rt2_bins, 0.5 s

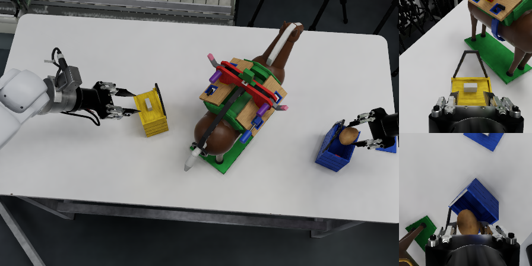R 542 -409 149, 15 36 -92, -90 -33 -28, 40. L 612 146 142, 27 -66 -70, -93 -38 -1, 46. Camera 184 -41 1081, 35 1 -94, 4 -100 0

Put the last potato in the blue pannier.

0 128 128 117 128 128 128 255 128 128 128 128 128 128 118
